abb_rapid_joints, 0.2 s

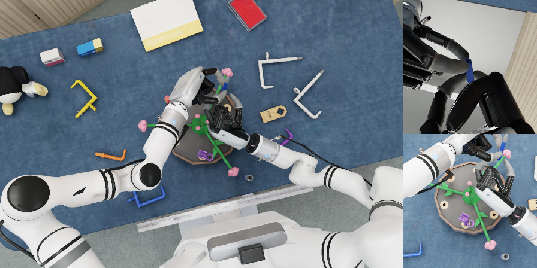R joints 13 -116 32 -70 -151 59 -108, 383 -58 242, 98 -18 -6, 18 98 9, 26, tips -21 100 117, -37 123 138, -30 83 79, -44 83 63, -60 81 54. L joints -70 -77 -21 -111 17 48 4, 395 -64 262, -19 -98 -8, 97 -17 -19, 9, tips 14 101 113, 42 113 137, 32 81 77, 43 81 61, 56 86 48. Camera 225 42 1008, 10 -2 -99, -24 -97 0
T_ROB_R: MoveAbsJ [13.1,-116.0,32.2,-70.4,-151.2,59.1,-108.4], vmax, fine, tool0;
T_ROB_R: g_MoveTo 25.8;
T_ROB_R: Set_thumb [-21.2,100.3,117.0];
T_ROB_R: Set_index [-37.3,123.2,138.0];
T_ROB_R: Set_middle [-30.5,82.7,79.1];
T_ROB_R: Set_ring [-44.2,83.4,63.2];
T_ROB_R: Set_little [-60.2,81.0,54.0];
T_ROB_L: MoveAbsJ [-70.4,-77.5,-20.7,-111.0,16.9,48.2,4.3], vmax, fine, tool0;
T_ROB_L: g_MoveTo 9.4;
T_ROB_L: Set_thumb [14.2,101.2,113.2];
T_ROB_L: Set_index [41.5,113.0,136.7];
T_ROB_L: Set_middle [31.6,80.5,76.7];
T_ROB_L: Set_ring [42.8,80.7,61.3];
T_ROB_L: Set_little [56.0,86.0,48.3];

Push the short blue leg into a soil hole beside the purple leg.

T_ROB_R: MoveAbsJ [14.0,-115.7,32.9,-70.0,-150.8,58.9,-107.9], vmax, fine, tool0;
T_ROB_R: g_MoveTo 22.4;
T_ROB_R: Set_thumb [-21.3,100.2,117.2];
T_ROB_R: Set_index [-37.3,123.5,138.1];
T_ROB_L: g_MoveTo 0.0;
T_ROB_L: Set_thumb [14.5,100.9,114.0];
T_ROB_L: Set_index [41.5,112.7,136.6];
